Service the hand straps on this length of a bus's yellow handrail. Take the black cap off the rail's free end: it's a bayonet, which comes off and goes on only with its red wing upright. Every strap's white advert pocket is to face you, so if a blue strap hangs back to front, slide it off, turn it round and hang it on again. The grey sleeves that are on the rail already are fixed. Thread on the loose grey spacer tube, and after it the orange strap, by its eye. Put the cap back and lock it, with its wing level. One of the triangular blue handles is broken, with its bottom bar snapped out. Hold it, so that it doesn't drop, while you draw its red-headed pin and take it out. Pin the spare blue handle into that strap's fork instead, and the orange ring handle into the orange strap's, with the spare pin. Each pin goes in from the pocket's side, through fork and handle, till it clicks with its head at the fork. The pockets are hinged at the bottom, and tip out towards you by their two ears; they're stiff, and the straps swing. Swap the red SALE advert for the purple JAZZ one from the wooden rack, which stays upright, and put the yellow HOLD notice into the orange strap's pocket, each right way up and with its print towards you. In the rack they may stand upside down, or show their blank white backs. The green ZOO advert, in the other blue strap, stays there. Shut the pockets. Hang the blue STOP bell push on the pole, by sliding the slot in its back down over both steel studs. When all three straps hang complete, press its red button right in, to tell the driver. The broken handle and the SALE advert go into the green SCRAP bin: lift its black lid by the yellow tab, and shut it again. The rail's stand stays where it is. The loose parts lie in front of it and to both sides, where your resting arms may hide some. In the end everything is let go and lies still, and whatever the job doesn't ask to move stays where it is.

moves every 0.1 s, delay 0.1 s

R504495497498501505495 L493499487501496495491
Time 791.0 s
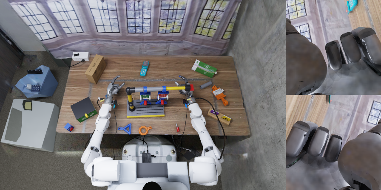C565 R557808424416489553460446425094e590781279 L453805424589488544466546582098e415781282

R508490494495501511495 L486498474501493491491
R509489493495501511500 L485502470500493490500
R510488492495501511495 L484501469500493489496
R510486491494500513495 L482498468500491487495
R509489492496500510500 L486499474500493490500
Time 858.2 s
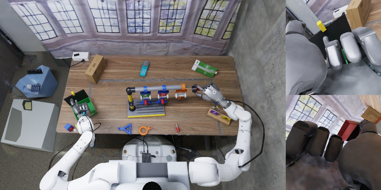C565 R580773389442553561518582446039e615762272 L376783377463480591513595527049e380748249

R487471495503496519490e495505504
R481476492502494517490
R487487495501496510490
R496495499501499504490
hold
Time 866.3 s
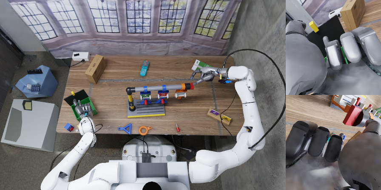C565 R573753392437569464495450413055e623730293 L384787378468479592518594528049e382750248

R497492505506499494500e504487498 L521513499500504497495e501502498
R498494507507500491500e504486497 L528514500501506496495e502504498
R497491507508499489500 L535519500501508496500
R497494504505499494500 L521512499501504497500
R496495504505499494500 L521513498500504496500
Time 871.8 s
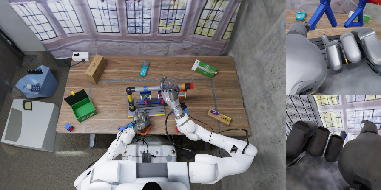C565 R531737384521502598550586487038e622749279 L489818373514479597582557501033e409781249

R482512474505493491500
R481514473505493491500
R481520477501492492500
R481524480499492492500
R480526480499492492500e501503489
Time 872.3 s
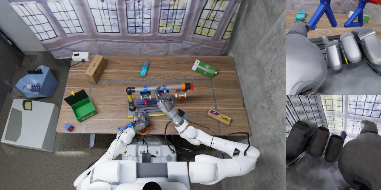C565 R521745372507494600564577501038e624747274 L489818373514479597582557501033e409781249

R487516487499495495500e500505490
R490520492497496495500
R486525491495495494500
R482531490494494493500
R488521492496496496500
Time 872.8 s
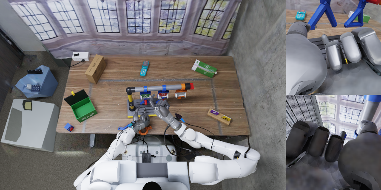C565 R513757367497499600572569503038e624748272 L489818373514479597582557501033e409781249

R489521495495496496500
R487528496492495494500
R485533496491494492500
R490518497495496495500
R490518498495497495500e498505499
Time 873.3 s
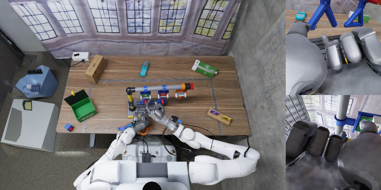C565 R508770365490511599578562501038e624749273 L489818373514479597582557501033e409781249

R488523499493496494500e497506499
R488523499492496494500
R492515500495497496500
R493510500496497497500
R494510501496497496500
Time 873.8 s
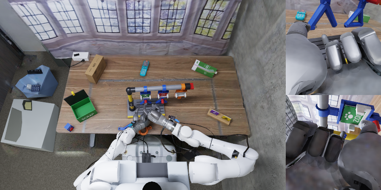C565 R503780365487523596583555498038e623750273 L489818373514479597582557501033e409781249

R495509501497498496500
R495506501497498497500
R495505500497498498500
R495503499498498498500e498505500
R495504499498499498500e497506499
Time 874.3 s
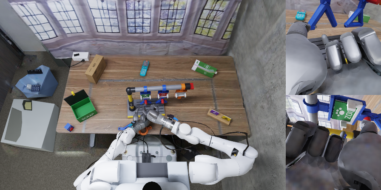C565 R502785366485530594587550498038e622750276 L489818373514479597582557501033e409781249

R495504500498499498500
R496503499
R498499500
hold
hold
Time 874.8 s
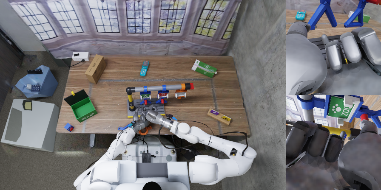C565 R500787365485533593588547498038e621751277 L489818373514479597582557501033e409781249

hold
R497505501497498496500
R495511503495497493500
R494507504496496493500
R494504503497497494500
R497503503498498496500
R497503503498498495500
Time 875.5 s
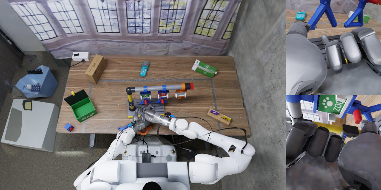C565 R498792366485541590592538498038e620751281 L489818373514479597582557501033e409781249

R498505502497497493500
R498504503497497492500
R498502504498497492500
R498500504499498495500
R499498503
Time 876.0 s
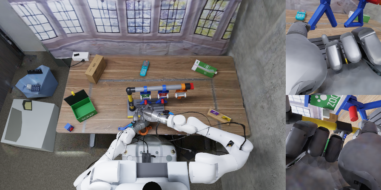C565 R497795367485548586596526502038e619751286 L489818373514479597582557501033e409781249

hold
hold
hold
R500503506 L501499507501499500500
R500505513 L502498515
R500506515501499500500 L502497518501499499500
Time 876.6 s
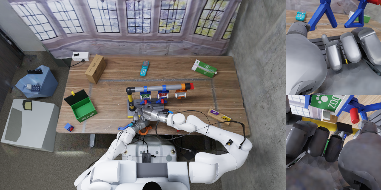C565 R497796369486548586597526502038e618751288 L489818375513478597582557501033e410781250

R500505513 L501497516
R499504510 L502498512
R499503508 L502498509500499499500
R499503506 L502499508
R500503506 L501500507
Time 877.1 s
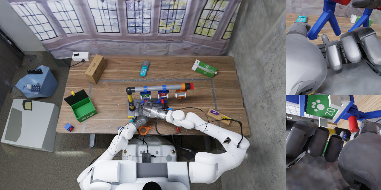C565 R497798375485548587596526502038e616753290 L490816382512477597583555503033e413783255

R500503506501499500500 L500500508
R500503506 L501500508
R500503503 L501500504
L500500501500500499468
L500501500500500500468
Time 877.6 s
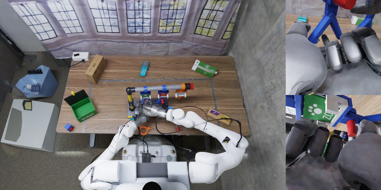C565 R497798377484547587597526503038e615753291 L491816385511477597584555503013e414784257

L499501500500500500490
L499502500500500500490
L499502500500500500490
L499501500
L499500499
